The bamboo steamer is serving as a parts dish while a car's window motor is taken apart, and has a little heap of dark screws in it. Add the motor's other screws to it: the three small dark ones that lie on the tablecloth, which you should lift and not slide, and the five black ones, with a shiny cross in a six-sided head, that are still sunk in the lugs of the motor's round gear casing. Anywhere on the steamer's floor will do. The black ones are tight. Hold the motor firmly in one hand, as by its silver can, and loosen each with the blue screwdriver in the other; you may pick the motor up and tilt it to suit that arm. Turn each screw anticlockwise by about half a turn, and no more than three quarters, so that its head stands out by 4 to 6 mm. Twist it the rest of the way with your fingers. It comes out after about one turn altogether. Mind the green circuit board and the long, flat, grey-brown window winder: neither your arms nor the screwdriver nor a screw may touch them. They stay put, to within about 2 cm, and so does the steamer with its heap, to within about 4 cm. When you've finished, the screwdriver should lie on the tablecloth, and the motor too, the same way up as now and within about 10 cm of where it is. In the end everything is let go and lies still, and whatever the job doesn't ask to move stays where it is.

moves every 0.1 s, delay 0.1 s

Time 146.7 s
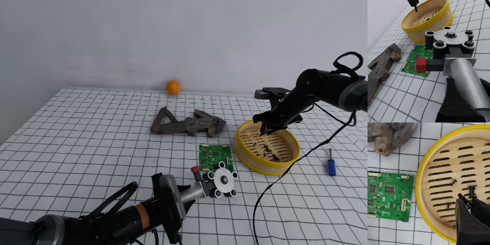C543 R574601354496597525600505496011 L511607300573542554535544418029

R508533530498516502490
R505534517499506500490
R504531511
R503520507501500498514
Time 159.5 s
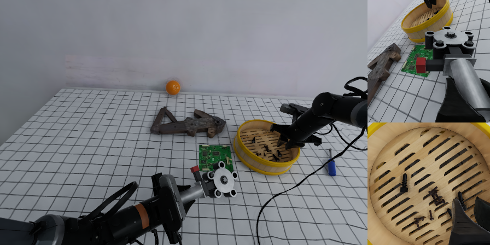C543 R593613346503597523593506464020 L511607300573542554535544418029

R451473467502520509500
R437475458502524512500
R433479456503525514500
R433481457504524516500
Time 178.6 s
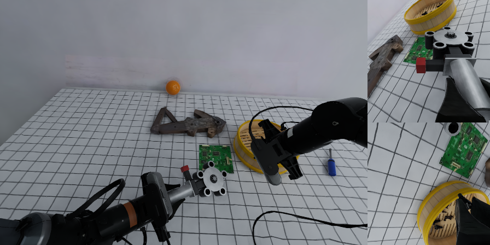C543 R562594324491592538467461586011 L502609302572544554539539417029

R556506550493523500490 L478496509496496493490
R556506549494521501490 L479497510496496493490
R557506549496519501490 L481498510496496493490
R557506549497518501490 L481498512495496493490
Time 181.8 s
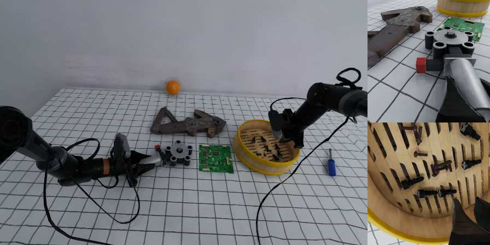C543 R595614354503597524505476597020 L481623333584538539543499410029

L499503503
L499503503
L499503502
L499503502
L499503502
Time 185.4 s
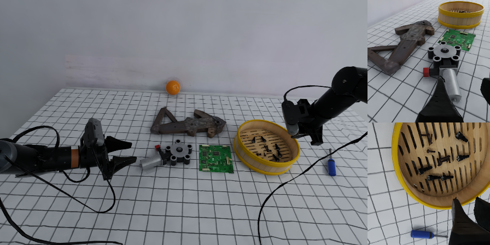C543 R594596345503596529505470595020 L469604329582539542544503410050

hold
hold
hold
hold
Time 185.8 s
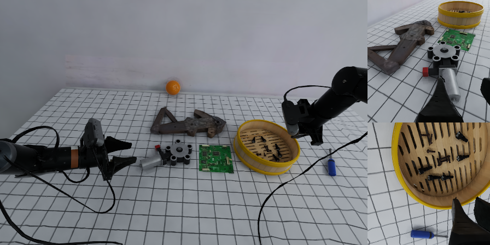C543 R594596345503596529505470595020 L468604329582539542544503410050

hold
hold
hold
hold
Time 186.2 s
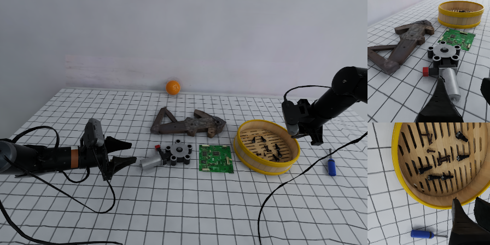C543 R594596345503596529505470595020 L468604329582539542544503410050

hold
hold
hold
hold
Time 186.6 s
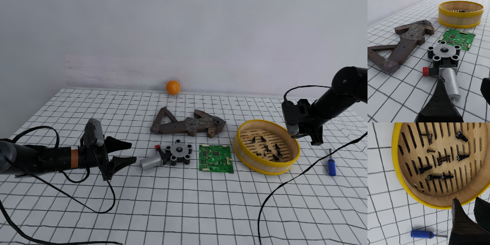C543 R594596345503596529505470595020 L468604329582539542544503410050

done
